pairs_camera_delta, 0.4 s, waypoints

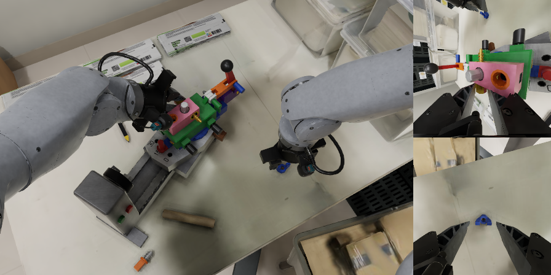R 187 63 830, 2 46 89, -96 25 -11, 53. L -63 -82 777, 54 -9 84, -52 74 42, 21. Camera 809, 0 -46 -89

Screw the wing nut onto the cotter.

R: position x=-1 y=+3 z=+10 rotation rx=+0.2 ry=-0.1 rz=+0.0 grip=+1 | L: position x=+0 y=+0 z=+0 rotation rx=-0.1 ry=+0.0 rz=+0.0 grip=-21
